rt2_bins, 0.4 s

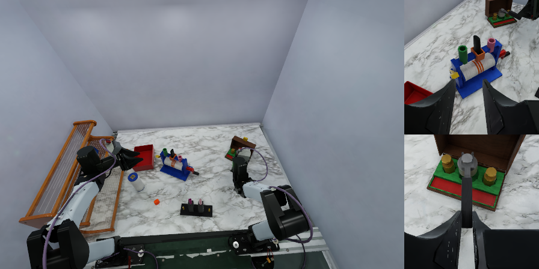R 377 -302 81, 88 -29 -37, -31 -95 0, 15. L 355 211 250, 51 -86 -8, -86 -51 0, 35. Camera -111 -68 879, 67 -4 -74, -8 -100 -2

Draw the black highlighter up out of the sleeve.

0 128 128 127 128 128 128 255 128 128 128 128 128 128 148
